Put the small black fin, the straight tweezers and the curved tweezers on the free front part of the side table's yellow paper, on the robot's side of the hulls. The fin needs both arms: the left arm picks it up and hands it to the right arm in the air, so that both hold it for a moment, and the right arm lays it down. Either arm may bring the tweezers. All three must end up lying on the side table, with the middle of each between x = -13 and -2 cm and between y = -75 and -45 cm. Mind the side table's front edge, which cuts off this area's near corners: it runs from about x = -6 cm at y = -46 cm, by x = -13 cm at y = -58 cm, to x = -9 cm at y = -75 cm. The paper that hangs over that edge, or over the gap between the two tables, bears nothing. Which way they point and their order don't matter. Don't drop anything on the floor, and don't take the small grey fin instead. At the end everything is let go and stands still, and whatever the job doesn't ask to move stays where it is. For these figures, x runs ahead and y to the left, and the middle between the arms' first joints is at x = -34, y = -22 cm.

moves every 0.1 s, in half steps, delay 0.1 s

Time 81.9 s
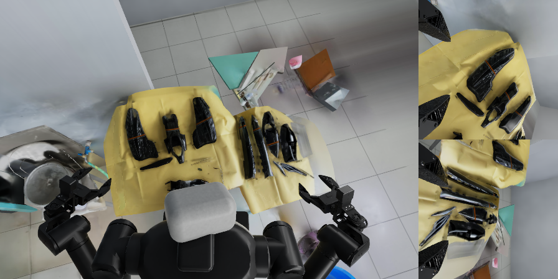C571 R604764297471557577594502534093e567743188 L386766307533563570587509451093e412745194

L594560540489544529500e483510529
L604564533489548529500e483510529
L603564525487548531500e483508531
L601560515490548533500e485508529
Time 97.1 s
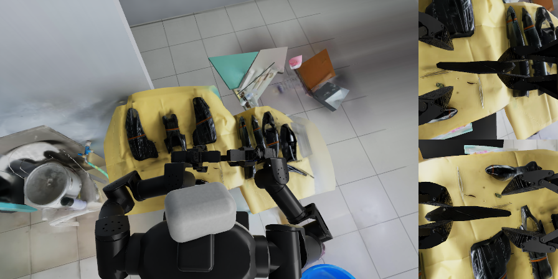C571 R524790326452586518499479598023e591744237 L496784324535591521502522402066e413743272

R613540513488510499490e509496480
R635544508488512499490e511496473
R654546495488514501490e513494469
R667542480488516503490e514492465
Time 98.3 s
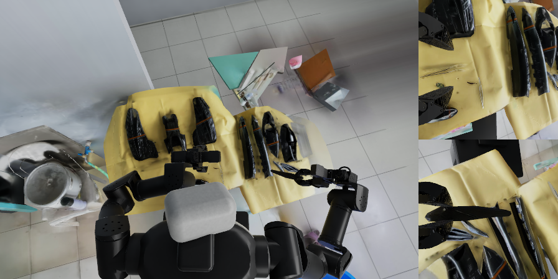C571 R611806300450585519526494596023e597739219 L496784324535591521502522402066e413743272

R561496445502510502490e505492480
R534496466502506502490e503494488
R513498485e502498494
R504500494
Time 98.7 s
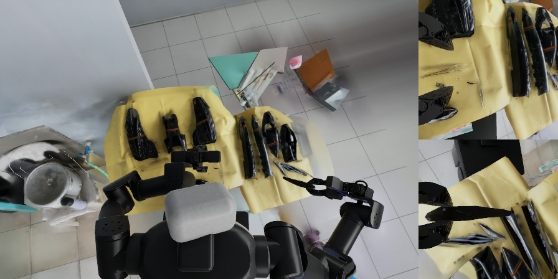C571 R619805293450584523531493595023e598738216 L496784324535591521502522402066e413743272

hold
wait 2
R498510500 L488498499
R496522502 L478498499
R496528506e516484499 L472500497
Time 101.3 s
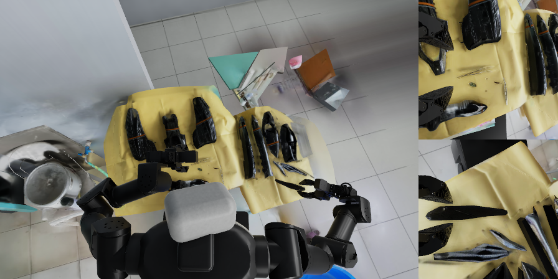C571 R617828295450584522531493595041e601736227 L474779323535591522502522403066e394739262

hold
hold
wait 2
R502488500 L490494498
R502476498 L482490499
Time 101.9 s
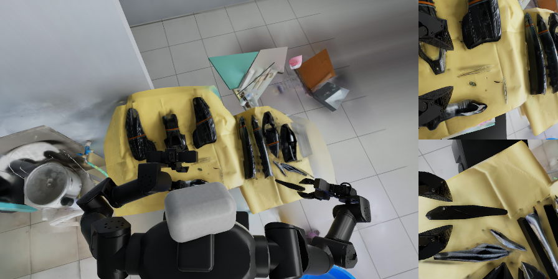C571 R617828295451584522531493595043e601736226 L474779322535591520502521402066e394738262

R502482498 L484490503
R502482496 L484490503
R502476496 L480486501
R504470498 L476482503
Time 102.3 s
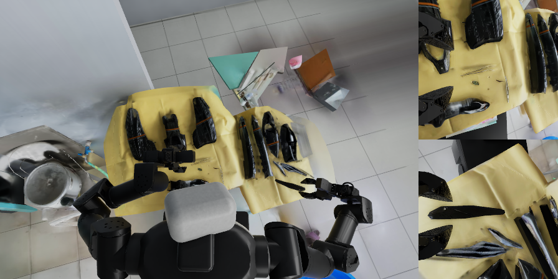C571 R617823295451584522531493595043e601736223 L471777322535591520502521402066e391737261

R504470496 L476482503
R504470496 L476482503e478480503
R504474496 L480486503e480480505
R504474498500500500509 L480480507
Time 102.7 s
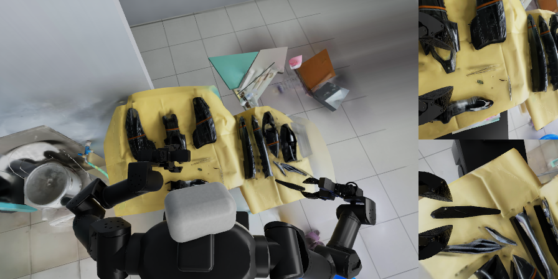C571 R618818294451584523531493595043e602735219 L467774322535591520501521402066e387734261

R504470498500500500509 L480478505
R504468498500500500507 L478476505
R504470496e515480481 L478476503
R504470496e517476481 L480478503
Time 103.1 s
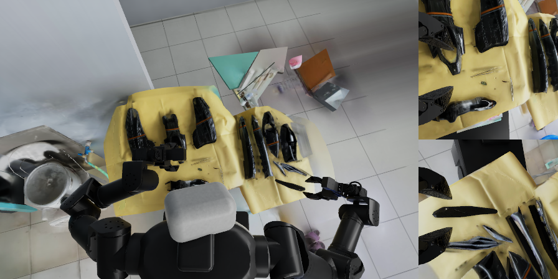C571 R619812294450584523532493594052e603733216 L463770322535591520502521402066e384731260

R504472492 L480478503e482476505
R502482496 L486486503e484478507
R502480498 L484480509
R502474496 L484476505
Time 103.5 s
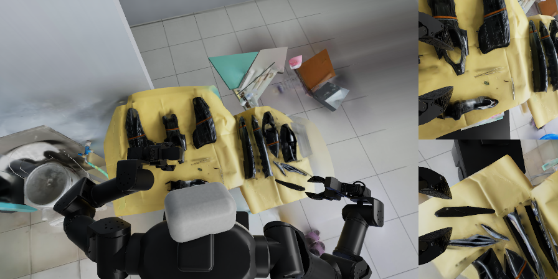C571 R619808293451584523532493595052e605730213 L460767322535591520501521402066e381728260

R502478498e516478489 L486480505
R502490498e514482495 L492492504
R500500496 L498498502
hold
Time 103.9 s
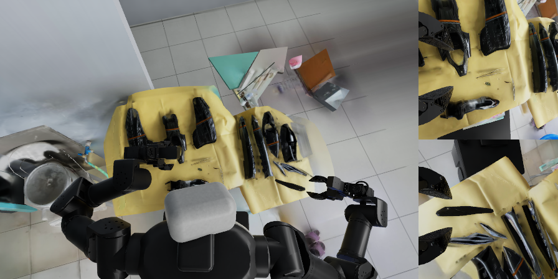C571 R620805293451584523532493595052e606728212 L459764322535591521502521402066e380727260

hold
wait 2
R492502502500496500500e500502504
R475504511502490500500e498506510
R449506522502482500500e497510518
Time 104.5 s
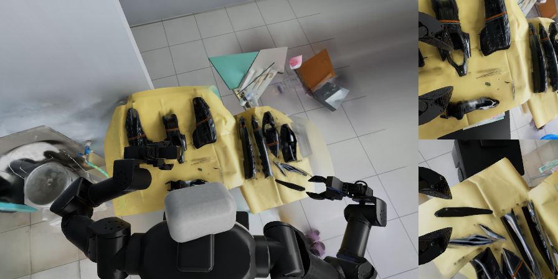C571 R618806293450584521529493595052e606729213 L459764322535591521502522402066e380726261

R420508534502472500500e493516528
R396508543504462500500e492520538
R376504548506454500500e488522547
R360500551508448498500e486524553
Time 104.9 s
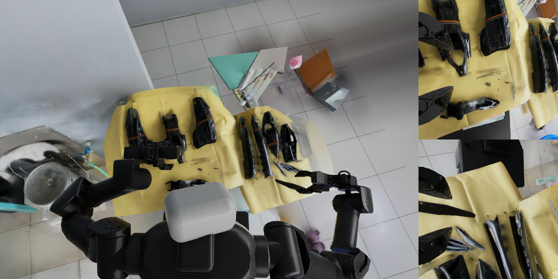C571 R598807301447584510504491600052e604732219 L459764322535591521502522402066e380726261

R348494549512444495500e485524557
R342486544514438495500e483520563
R342480538516434493500e483516569
R345474531520432489500e481512573
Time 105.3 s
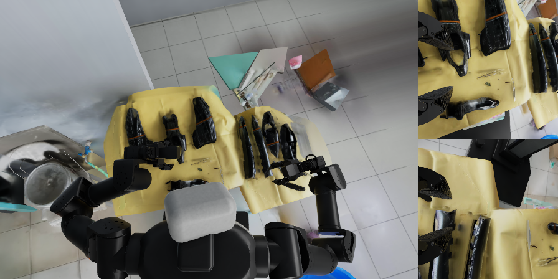C571 R567806309450586494462484591052e601736231 L459764322535591521502522402066e380726261

R351468521521430487500e481508573
R358466511523430485500e480504575
R372464502525430483500e481498573
R386464495527432483500e481494571
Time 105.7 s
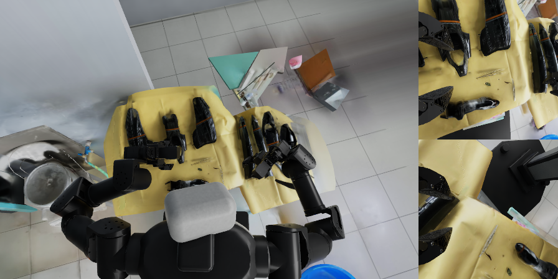C571 R539800311465593487422479559052e598737246 L459764322535591521502522402066e380726261

R401466491527436483500e483488569
R417470486527440483500e483484565
R431472485525444483500e485482559
R445476483523450483500e485482555
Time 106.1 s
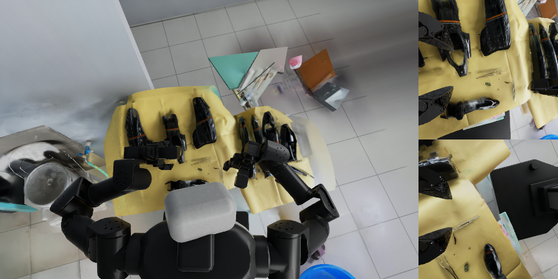C571 R522794308482598493403484517052e595734258 L459764322535591521502522402066e380726261

R457478486523456485500e488480547
R469482485519462487500e490482539
R477486489516468489500e491484530
R486490491512478491500e493488522
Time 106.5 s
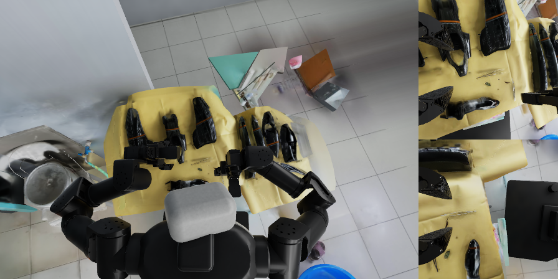C571 R516791305492600503401493488052e593731266 L459764322535591521502522402066e380726261

R492494496508488496500e497492514
R496496498504494498500e498496506
hold
hold
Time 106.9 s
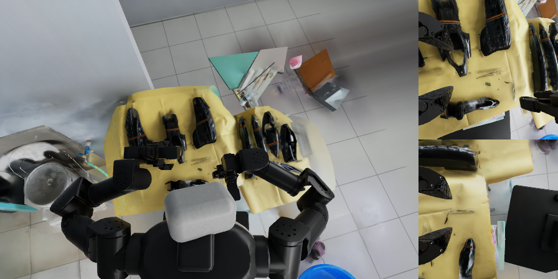C571 R515790304495600506402496483052e592730268 L459764322535591521502522402066e380726261

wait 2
R498510504
R498522508
R498524506e505484514
R500524504e507478516
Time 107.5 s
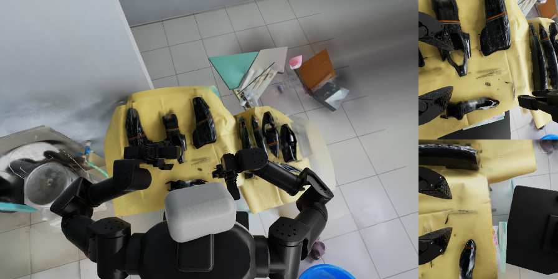C571 R514793305494600506402495482052e592730269 L459764322535591521502522402066e380726261

R505526512
R502530510
R500530508
R500530506e498492510
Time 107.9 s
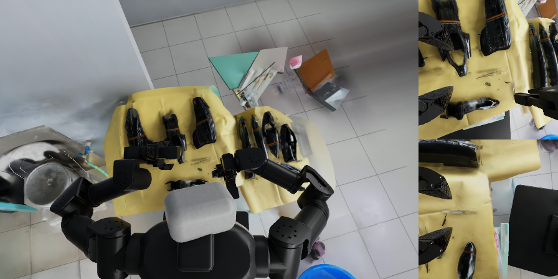C571 R514798308495600507402496482052e592728271 L459764322535591521502522402066e380726261

R500528506e498490510
R504526510
R500528510
R498530508
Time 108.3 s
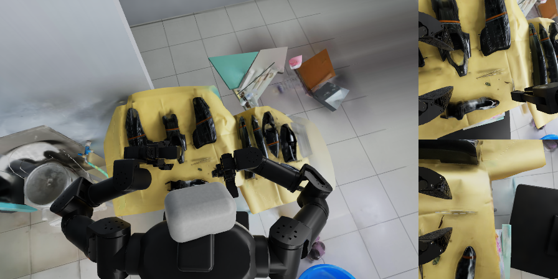C571 R514803309495600507402496482052e591728272 L459764322535591521502522402066e380726261

R500530506
R500532506
R500520502
R500516500
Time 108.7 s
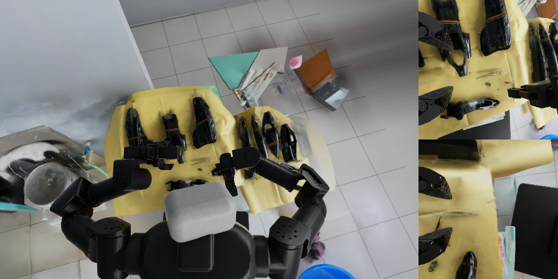C571 R514808311495600507402496482052e589729272 L459764322535591521502522402066e380726261

R498520502
R500518500
R500510498
R500506498498500500460
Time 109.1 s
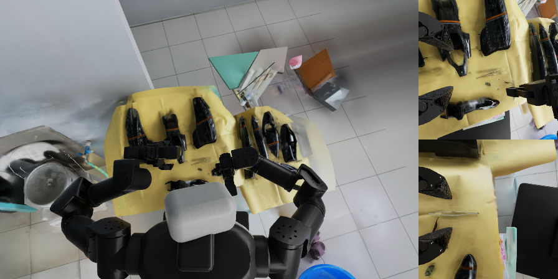C571 R514811312495600506402496482052e588729272 L459764322535591521502522402066e380726261

R500504496498500500460
R500502498500500500460
R500504498500502500475
R500504498498502500488
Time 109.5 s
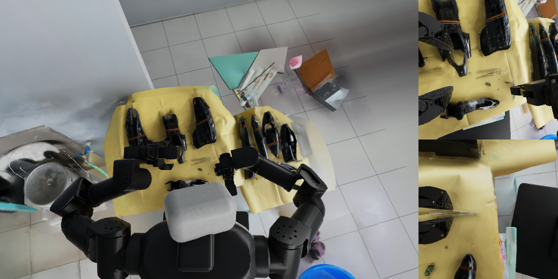C571 R514811312495600506402496482007e588729272 L459764322535591521502522402066e380726261

R500504498498500500494
R502504498500500500494
R502504498500500500494
R502494494500502500494
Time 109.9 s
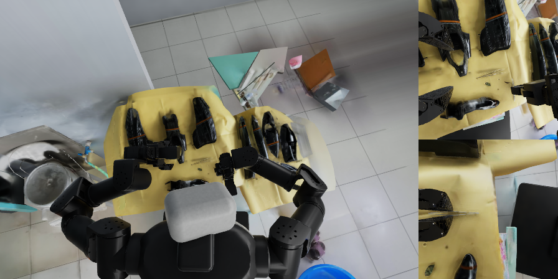C571 R514811312495600506402496482007e589729272 L459764322535591521502522402066e380726261

R502482492498506502494
R502474490498512504494
R504472494498518506494
R502476490498516506494
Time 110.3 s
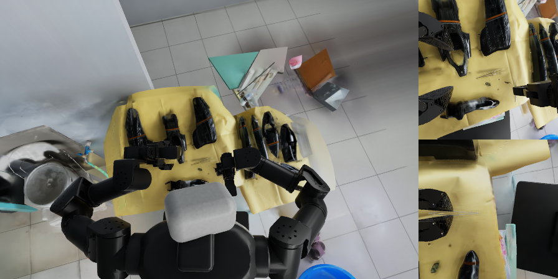C571 R514807310493600506401493490007e591729270 L459764322535591521502522402066e380726261

R502476492498524506494
R500474490496530508494
R501472488496532510494
R503472488496534510494
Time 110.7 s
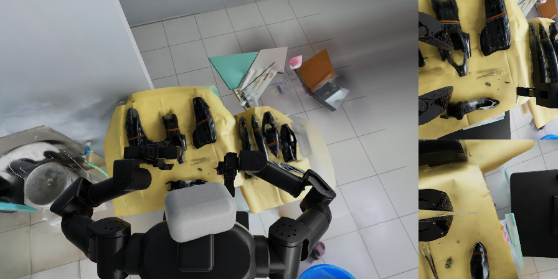C571 R515801309489599506401488510007e595729265 L459764322535591521502522402066e380726261

R503472488496532510494
R501472488496532510494
R501472488496534510494
R501472486496532510494e521492479
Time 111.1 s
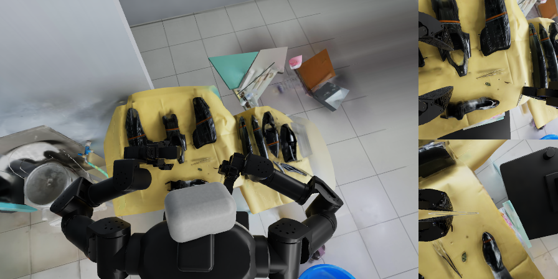C571 R515796308483598508408481535007e600729259 L459764322535591521502522402066e380726261

R501472486496532508494e519490481
R501472488496530508494
R500480490496522508494
R502486494498514504494
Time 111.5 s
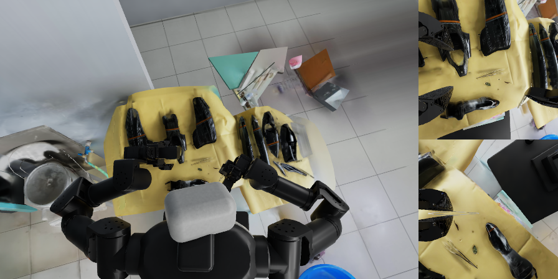C571 R516790306479597509419478554007e602728255 L459764322535591521502522402066e380726261

R500492496500506502494
R500498496
hold
hold
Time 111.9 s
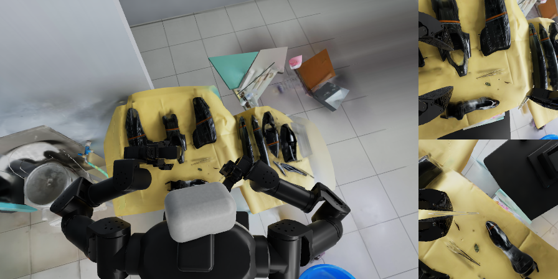C571 R516790305479597510420477556007e603728254 L459764322535591521502522402066e380726261

R500498502498502502494e500502498
R500500504498506504494e498508490
R504502508496510506494e497514480
R508504510494516510494e495520470
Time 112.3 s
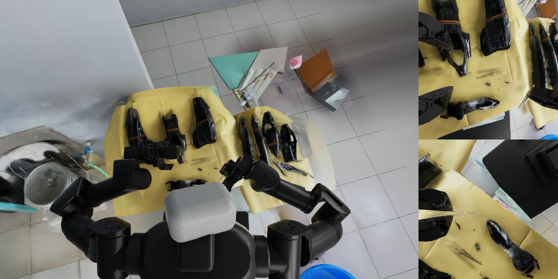C571 R516790306477597509423476559007e603729252 L459764322535591521502522402066e380726261

R519506513493520512494e494524458
R529512513489524513494e494526450
R543516512487530513494e493526442
R559520509487532513494e495522432
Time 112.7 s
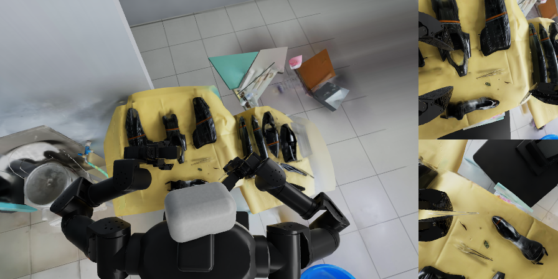C571 R521791309470595508436474572007e602734242 L459764322535591521502522402066e380726261

R574528503487536513494e496518422
R590532496486538511494e496512418
R601534485486538507494e496506416
R611536477486538505494e496500418
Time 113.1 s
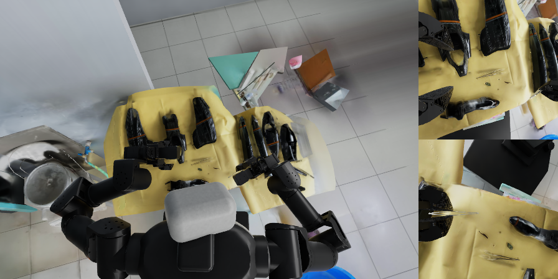C571 R538797309465593508458477588007e601736228 L459764322535591521502522402066e380726261

R615536469486536503494e496494420
R614532463488534501494e497490428
R604526459490530500494e497486434
R588520460490526498494e497486446
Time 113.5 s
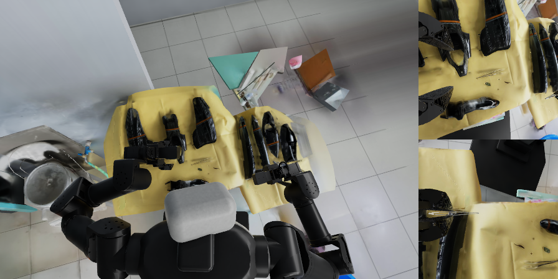C571 R560803302466594509480484596007e600735214 L459764322535591521502522402066e380726261

R569514467492520498494e498488462
R541508478496510500494e499492476
R518504489e500496490
R504500498
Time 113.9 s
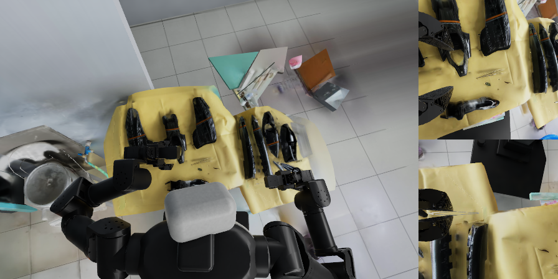C571 R570805298467594508488487598007e600733208 L459764322535591521502522402066e380726261

hold
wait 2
R498512500
R498524502
R496526502
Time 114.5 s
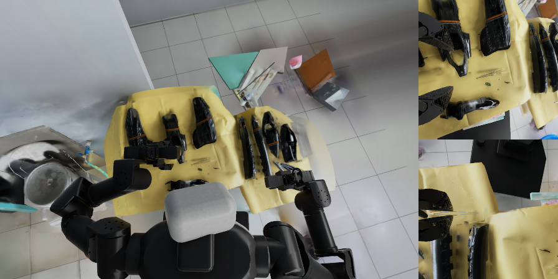C571 R570807298467594508488487598007e600734208 L459764322535591521502522402066e380726261

R496524504
R496528504
R496530504
R496528504
